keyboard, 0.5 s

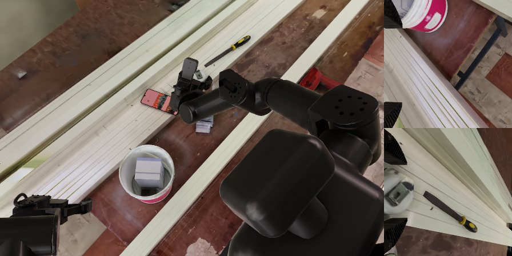R 28 1081 766, 31 54 78, 93 0 -37, 82. L -354 909 203, 2 91 42, -100 0 4, 105. Camera 1140, 0 90 43, 100 0 0

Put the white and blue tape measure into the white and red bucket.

R> x32
